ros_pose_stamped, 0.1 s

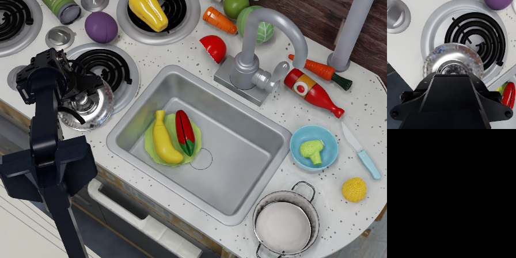R 254 275 106, 23 6 -97, 80 -58 16, 43. Camera -22 -142 953, 36 25 -90, 57 -82 0
pose: {position: {x: 0.2544, y: 0.2751, z: 0.1059}, orientation: {x: 0.881, y: 0.458, z: 0.119, w: 0.028}}
gripper: {position: 0.0434}

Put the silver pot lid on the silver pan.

pose: {position: {x: 0.2544, y: 0.2752, z: 0.1057}, orientation: {x: 0.881, y: 0.458, z: 0.120, w: 0.027}}
gripper: {position: 0.0000}
